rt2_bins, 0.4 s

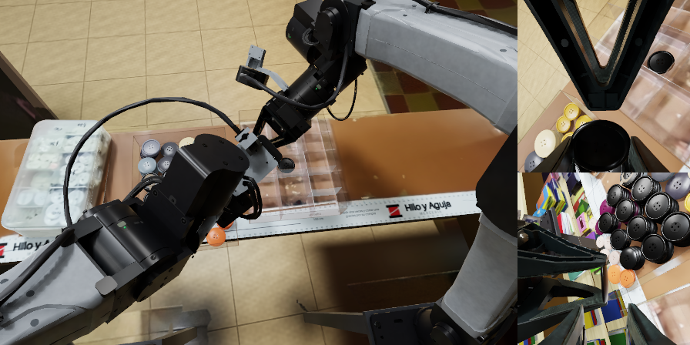R 299 -3 152, -36 72 -59, 64 -28 -72, 28. L 275 35 132, 69 -35 -64, -68 -63 -38, 35. Camera 68 40 558, 41 -10 -91, -12 -99 5

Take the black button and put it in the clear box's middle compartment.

0 123 140 118 128 127 129 182 128 128 128 128 128 129 182
